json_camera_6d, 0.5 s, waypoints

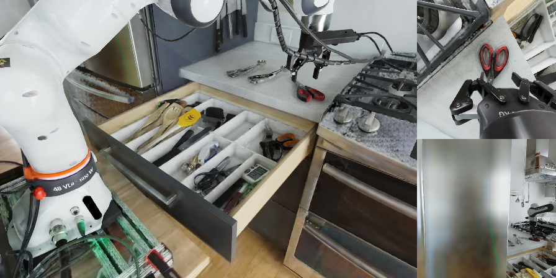R 344 -214 894, 5 81 59, -98 16 -14, 78. Camera 409, -2 -81 -58
{"arm": {"position": [0.344, -0.214, 0.894], "rotation": [0.202, 0.570, -0.797, -0.978, 0.157, -0.136], "gripper": 0.078}}

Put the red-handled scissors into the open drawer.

{"arm": {"position": [0.346, -0.222, 0.911], "rotation": [0.115, 0.592, -0.798, -0.992, 0.116, -0.057], "gripper": 0.078}}
